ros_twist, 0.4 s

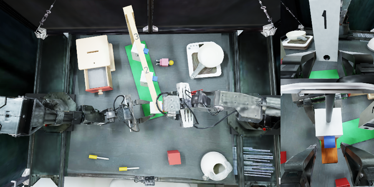R 25 -65 195, -6 62 -78, 100 6 -3, 47. L 20 -9 137, 19 -98 -12, -98 -19 0, 42. Camera 3 2 851, 11 5 -99, 1 -100 -5

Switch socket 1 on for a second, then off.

right_twist: {linear: {x: -0.002, y: 0.005, z: 0.038}, angular: {x: 0.04, y: 0.00, z: 0.00}}
right_gripper: {position: 0.009}
left_twist: {linear: {x: 0.000, y: 0.000, z: 0.000}, angular: {x: 0.00, y: 0.00, z: 0.00}}
left_gripper: {position: 0.031}
